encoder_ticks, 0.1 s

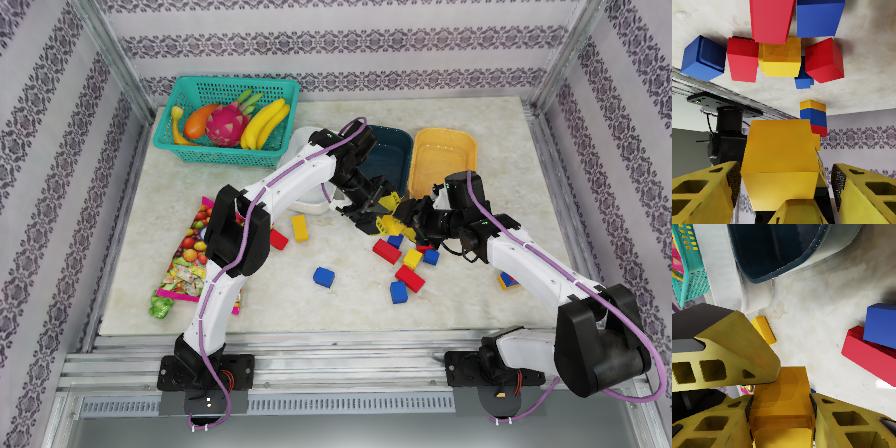R joints 19 72 41 -14 -33 62, 284 -114 135, 39 69 -61, -31 -52 -80, 31. L joints -40 130 116 -65 49 -104, 288 -95 136, -38 -66 -65, 87 -50 0, 52. Camera -164 10 939, 49 1 -87, -1 -100 -2
2265,2870,2513,1886,1677,2757,31,1593,3524,3369,1304,2610,861,52

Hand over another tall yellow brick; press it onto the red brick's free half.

2247,2835,2522,1796,1681,2735,0,1606,3512,3350,1282,2610,887,52
